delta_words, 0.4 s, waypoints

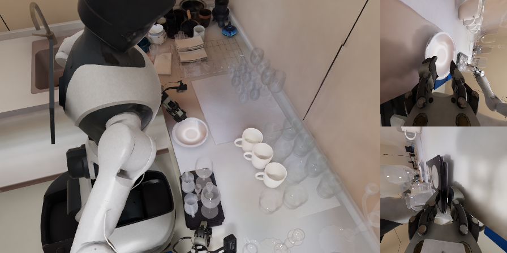R 53 1062 312, 19 45 87, 9 88 -48, 19. L -32 1021 782, 72 52 -47, 26 -82 -51, 28. Camera 1083, 0 81 58, 100 0 0

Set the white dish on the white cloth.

R left 1 down 1 tipaway 0 close 19 L left 14 down 9 away 28 tipaway 1 ccw 4 tipright 1 close 6
